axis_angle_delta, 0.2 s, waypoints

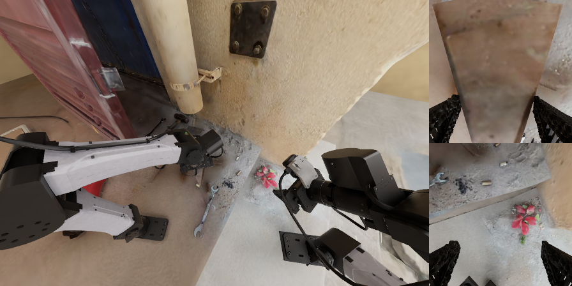R 167 -196 454, 41 36 -84, 69 -72 2, 93. L 255 132 377, 32 16 -93, 33 -94 -4, 83. Camera 24 6 865, 58 10 -81, 10 -99 -5

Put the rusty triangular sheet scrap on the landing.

right position: -0.6 0.8 1.3; rotation: 0.67 -0.38 0.63 5.6; gripper: 9.4
left position: 1.7 -2.5 1.5; rotation: 0.06 -0.25 0.97 16.0; gripper: 4.2
